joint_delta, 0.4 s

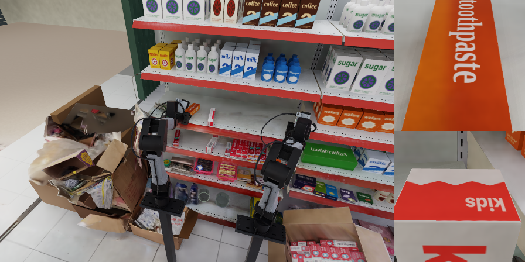R joints -19 81 53 19 -12 -3, 445 -349 280, 98 -13 -16, -13 -99 1, 56. L joints 9 86 56 7 18 7, 462 251 225, 92 -17 -36, -18 -98 0, 41. Camera -564 -102 914, 77 22 -60, 27 -96 0

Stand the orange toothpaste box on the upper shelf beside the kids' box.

R500472474488504511502 L497319428430501522493
